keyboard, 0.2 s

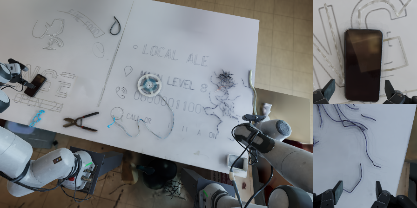R 536 1021 66, 0 100 -1, 99 0 -10, 63. L -878 1023 403, 0 100 0, 89 0 -46, 89. Camera 1076, 0 97 25, 100 0 0

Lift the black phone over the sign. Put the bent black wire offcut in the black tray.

R> d1 w4 e2 x1 L> x1
